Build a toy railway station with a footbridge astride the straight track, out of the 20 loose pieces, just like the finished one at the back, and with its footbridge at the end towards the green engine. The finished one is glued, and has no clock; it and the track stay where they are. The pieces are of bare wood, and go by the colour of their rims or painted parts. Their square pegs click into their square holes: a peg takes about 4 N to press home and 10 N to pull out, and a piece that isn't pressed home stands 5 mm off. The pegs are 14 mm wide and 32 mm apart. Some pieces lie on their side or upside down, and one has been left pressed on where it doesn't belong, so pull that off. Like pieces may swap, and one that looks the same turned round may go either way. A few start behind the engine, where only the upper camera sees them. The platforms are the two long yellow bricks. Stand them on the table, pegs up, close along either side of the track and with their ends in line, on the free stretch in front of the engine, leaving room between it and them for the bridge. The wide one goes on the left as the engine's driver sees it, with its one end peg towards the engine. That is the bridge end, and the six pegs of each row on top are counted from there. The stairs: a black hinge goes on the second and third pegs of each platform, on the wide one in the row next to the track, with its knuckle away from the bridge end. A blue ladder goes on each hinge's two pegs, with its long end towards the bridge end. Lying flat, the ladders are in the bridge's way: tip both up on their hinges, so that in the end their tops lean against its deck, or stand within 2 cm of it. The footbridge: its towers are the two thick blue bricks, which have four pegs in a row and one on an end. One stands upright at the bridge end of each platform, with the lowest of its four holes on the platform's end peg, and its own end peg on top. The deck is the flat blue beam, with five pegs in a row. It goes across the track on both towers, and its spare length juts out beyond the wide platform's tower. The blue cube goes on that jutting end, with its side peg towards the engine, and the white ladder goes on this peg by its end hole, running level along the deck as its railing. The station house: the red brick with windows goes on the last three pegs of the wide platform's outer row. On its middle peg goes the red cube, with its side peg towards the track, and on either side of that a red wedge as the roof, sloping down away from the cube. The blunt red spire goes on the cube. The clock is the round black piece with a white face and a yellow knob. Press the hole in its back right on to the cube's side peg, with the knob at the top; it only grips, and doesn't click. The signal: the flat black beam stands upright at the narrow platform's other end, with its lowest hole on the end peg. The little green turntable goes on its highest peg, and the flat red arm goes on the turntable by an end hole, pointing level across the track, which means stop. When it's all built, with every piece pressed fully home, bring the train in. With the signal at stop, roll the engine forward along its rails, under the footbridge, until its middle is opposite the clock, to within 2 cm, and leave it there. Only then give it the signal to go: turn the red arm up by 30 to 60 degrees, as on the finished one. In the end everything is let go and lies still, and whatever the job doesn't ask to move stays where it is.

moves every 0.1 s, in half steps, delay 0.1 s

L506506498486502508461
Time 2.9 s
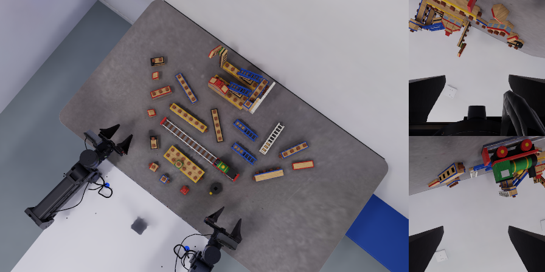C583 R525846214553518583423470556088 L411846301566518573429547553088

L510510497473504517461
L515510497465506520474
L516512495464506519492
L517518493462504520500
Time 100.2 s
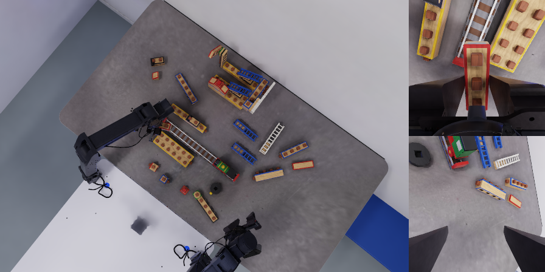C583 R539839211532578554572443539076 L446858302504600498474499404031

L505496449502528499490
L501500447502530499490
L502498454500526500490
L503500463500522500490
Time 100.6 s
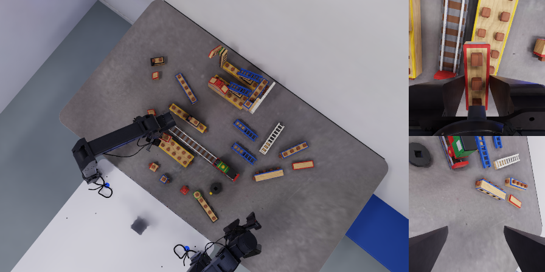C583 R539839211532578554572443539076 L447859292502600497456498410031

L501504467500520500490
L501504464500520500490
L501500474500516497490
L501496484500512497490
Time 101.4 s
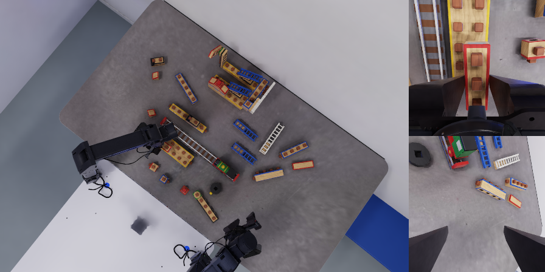C583 R539839211532578554572443539076 L447863285500600496443497418031

L501508494502504499490
L500506497
hold
L498496501
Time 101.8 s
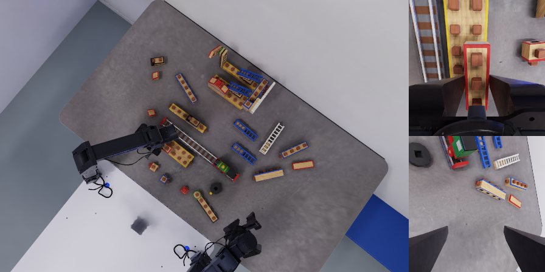C583 R539839211532578554572443539076 L447866284501600496442498418031

L498494501
L497494500
L497494500
L497494500
L497496500
hold
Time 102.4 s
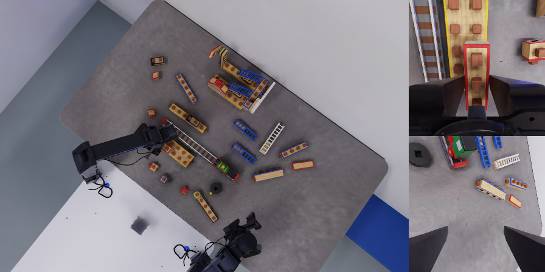C583 R539839211532578554572443539076 L447865284501600497442498419031

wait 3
L500504500
L500510500499500498490
L500510500
L504508502
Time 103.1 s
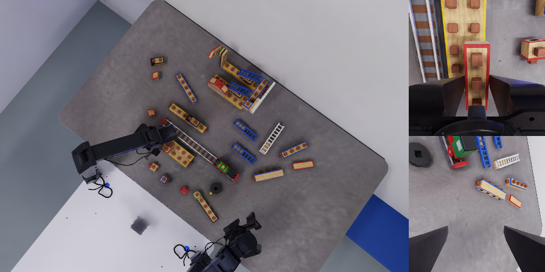C583 R539839211532578554572443539076 L446866284500600497441498419031

L504506502
L504508502
L503508500
L503508500
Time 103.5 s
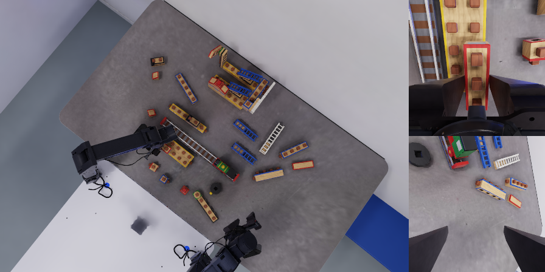C583 R539839211532578554572443539076 L446867284501600497441498419031

L503510500
L503512500
L503512500
L503510500
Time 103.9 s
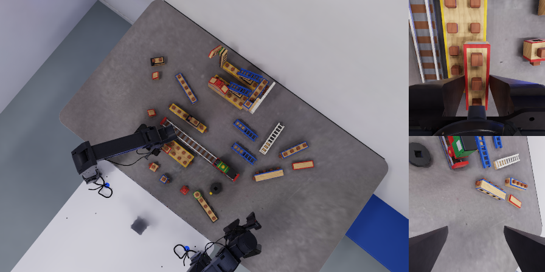C583 R539839211532578554572443539076 L446868284502600497441499419031

L502510499
L502510499
L502510499
L502510499
L503510500
L503510500
L502510499
L502510499
L503510500
L503510500
L502510499
L503502500
L503496500
L503494500
L503492500
L502494499
hold
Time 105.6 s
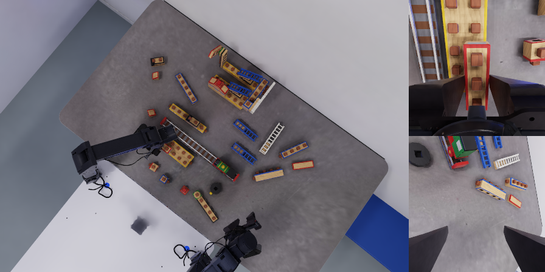C583 R539839211532578554572443539076 L446867284501600497441498419032

hold
hold
hold
hold
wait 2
